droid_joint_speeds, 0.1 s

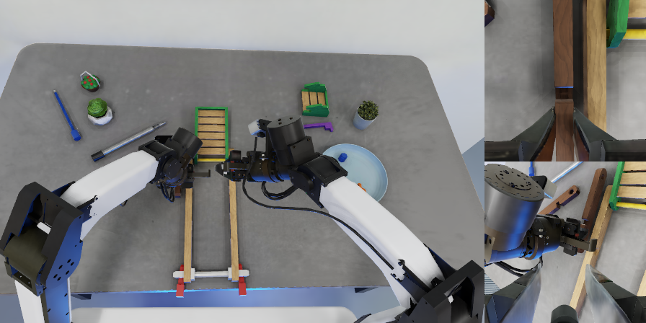R joints 31 90 73 -28 -28 29, 338 -19 195, 28 72 -64, 32 -70 -64, 36. L joints -32 114 81 -41 -10 -32, 383 101 34, 29 0 -96, 4 -100 1, 14. Camera 3 -1 842, 48 -7 -88, -1 -100 8

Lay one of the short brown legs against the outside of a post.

[0.00, 0.00, 0.00, 0.00, 0.00, 0.00, 0.58, 0.00, 0.00, 0.00, 0.00, 0.01, 0.00, 1.00]
